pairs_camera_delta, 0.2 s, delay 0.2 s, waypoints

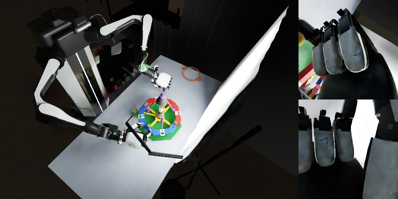R -21 167 942, 63 -67 41, -78 -54 31, 33, tips 39 97 68, 40 40 73, 23 74 8, 39 72 -5, 53 72 -17. L 94 -90 1187, -1 70 72, 96 20 -17, 14, tips 31 -93 69, 31 -52 72, 20 -74 9, 32 -73 -5, 47 -73 -20. Camera 1024, 0 -54 -84

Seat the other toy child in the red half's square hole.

R: position x=+0 y=+0 z=+0 rotation rx=+0.1 ry=+0.1 rz=-0.3 grip=+5 thumb thumb_x=+0 thumb_y=-1 thumb_z=+0 index index_x=+0 index_y=+1 index_z=+0 | L: position x=+47 y=+13 z=-37 rotation rx=-1.3 ry=+9.6 rz=+14.2 grip=-14 thumb thumb_x=+0 thumb_y=+0 thumb_z=+0 ring ring_x=+0 ring_y=+0 ring_z=+0
